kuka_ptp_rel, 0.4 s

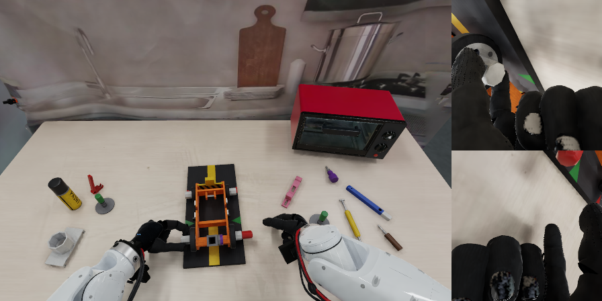R joints -76 -41 35 -106 59 36 -44, 413 -126 51, 53 82 -21, -31 41 86, 28, tips -7 -135 193, 0 -176 189, -4 -127 90, 6 -125 86, 10 -127 69. L joints 105 -62 -73 -95 39 -8 0, 370 109 45, -6 -87 -48, 97 7 -25, 17, tips -19 144 188, -17 165 179, -11 134 94, -1 132 79, 10 126 67. Camera 93 -15 699, 68 1 -73, 0 -100 -2

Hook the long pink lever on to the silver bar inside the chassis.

R: PTP_REL {A1 6.17, A2 0.35, A3 -5.90, A4 2.14, A5 -12.45, A6 3.72, A7 0.37}
R: GRIP(26.0)
L: GRIP(0.0)
